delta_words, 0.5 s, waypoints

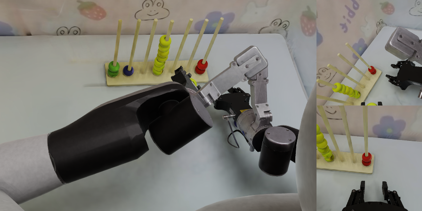R 296 793 502, -19 50 84, 97 -1 23, 36. L 186 682 440, 27 64 72, 69 39 -61, 26. Camera 860, 14 86 48, 99 -16 0

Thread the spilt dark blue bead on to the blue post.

R right 41 down 7 near 46 tipnear 2 ccw 6 open 7 L left 14 up 19 away 32 tipaway 2 ccw 5 tipleft 4 close 6
